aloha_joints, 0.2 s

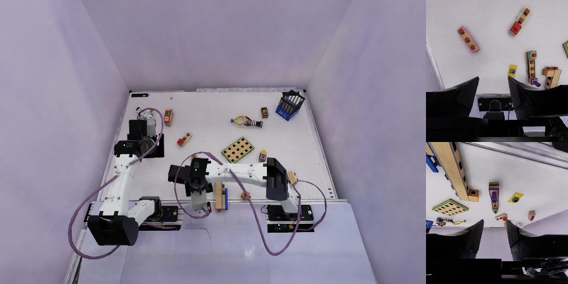R joints 81 118 108 -73 12 -110, 138 112 132, 23 7 -97, -19 98 3, 56. L joints 0 59 58 -56 0 -1, 233 305 172, 54 -1 -84, 1 -100 1, 70. Camera -178 27 953, 51 1 -86, 0 -100 -2
[-0.008, 1.035, 1.006, -0.972, 0.002, -0.022, 0.85, 1.409, 2.060, 1.881, -1.273, 0.216, -1.927, 0.68]

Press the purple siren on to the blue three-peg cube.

[-0.004, 1.043, 0.993, -0.924, -0.006, -0.002, 0.85, 1.414, 2.073, 1.826, -1.237, 0.246, -1.953, 0.68]
